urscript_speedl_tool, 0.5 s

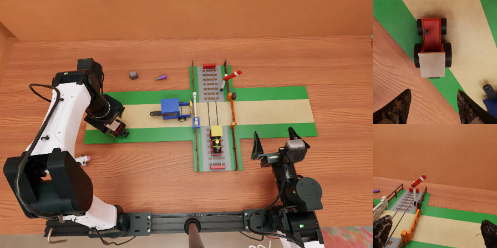R 256 612 190, -12 5 99, 99 -5 12, 96. L -245 683 254, 4 100 -2, 53 -1 85, 54. Camera 795, 0 94 34, 100 0 0

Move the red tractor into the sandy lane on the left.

speedl(in_tool([0.000, 0.000, 0.000, 0.00, 0.00, 0.00]), a=5) # right
rq_move(1) # right
speedl(in_tool([0.000, -0.002, 0.000, 0.00, 0.00, 0.01]), a=5) # left
rq_move(113) # left
